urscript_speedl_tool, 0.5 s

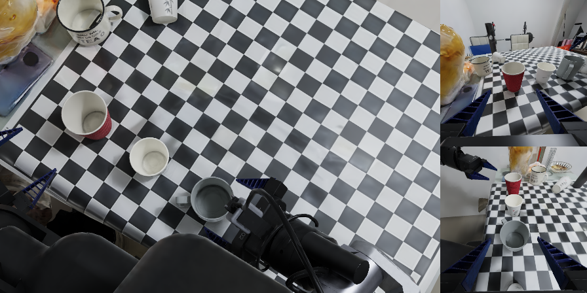R 8 958 75, -67 59 45, 55 0 83, 103. L -348 977 179, 73 21 65, 66 0 -75, 103. Camera 1094, 0 98 19, 100 0 0

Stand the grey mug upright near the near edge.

halt
